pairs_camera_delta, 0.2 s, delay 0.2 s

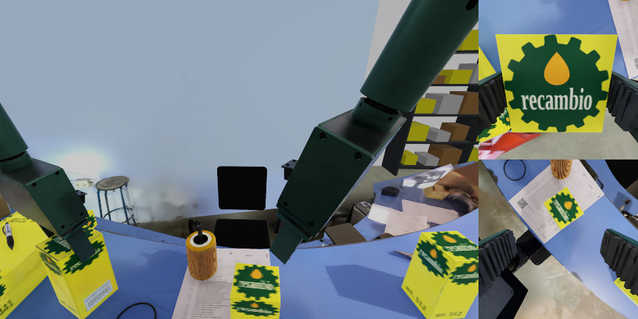R 79 94 300, -25 79 57, 66 -29 69, 80. L -297 150 403, 10 86 50, 88 16 -44, 75. Base. Camera 451, -1 -93 -38

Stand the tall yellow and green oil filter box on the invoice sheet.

R: position x=+0 y=+0 z=+0 grip=+1 | L: position x=+7 y=-9 z=-5 rotation rx=+0.4 ry=+0.5 rz=+0.3 grip=-4
